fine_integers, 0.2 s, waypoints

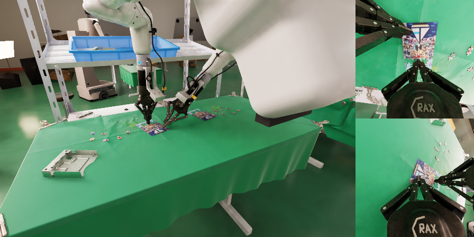R 341 88 15, 2 71 -71, 72 48 50, 0. L 422 137 14, 0 0 -100, -22 98 0, 0. Camera -345 385 381, 81 -43 -40, -47 -88 0
34057,8807,1530,-10612,-24507,-10275,0,42159,13707,1408,-3465,31206,-13,0

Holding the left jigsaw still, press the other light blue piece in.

34057,8807,1530,-10613,-24516,-10260,0,42168,13707,1362,-3450,31199,-24,0
